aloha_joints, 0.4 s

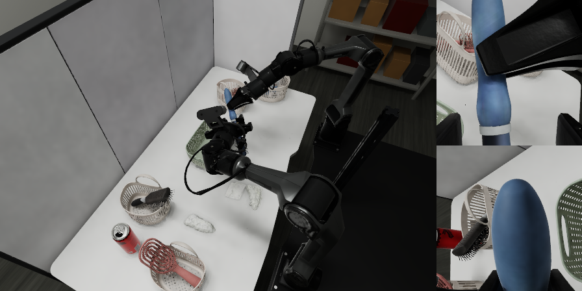R joints 39 85 -73 1 29 55, 352 -39 299, 63 51 -59, -7 -71 -70, 22. L joints -14 94 -69 -80 61 80, 326 20 297, 14 -93 -33, -88 -27 40, 52. Camera 137 558 897, 25 -56 -79, -91 -41 0
[-0.245, 1.645, -1.203, -1.388, 1.068, 1.397, 0.52, 0.675, 1.482, -1.268, 0.021, 0.511, 0.960, 0.23]

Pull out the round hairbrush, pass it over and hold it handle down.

[-0.319, 1.698, -1.199, -1.470, 0.959, 1.423, 0.52, 0.676, 1.476, -1.259, 0.013, 0.498, 0.977, 0.00]
